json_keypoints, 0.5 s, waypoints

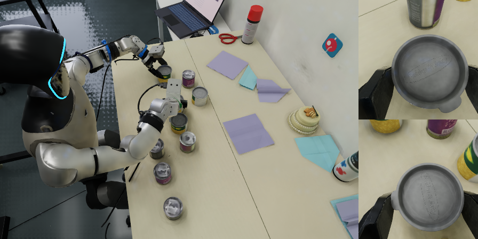R 316 161 52, 21 67 -71, 96 -29 0, 68. L 299 344 46, 66 -34 -67, -44 -90 1, 64. Camera 238 -364 724, 10 55 -83, 98 -18 0
{"right": {"points": [291.6, 80.5, 136.7, 274.1, 174.4, 51.7, 358.5, 148.4, 51.5]}, "left": {"points": [219.8, 384.4, 126.1, 280.7, 306.1, 46.5, 318.0, 381.5, 45.4]}}

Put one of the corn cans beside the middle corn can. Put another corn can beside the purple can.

{"right": {"points": [295.2, 77.9, 125.2, 293.2, 167.3, 41.7, 339.3, 155.4, 41.4]}, "left": {"points": [222.5, 393.1, 120.1, 292.1, 330.4, 42.1, 312.6, 368.4, 41.8]}}
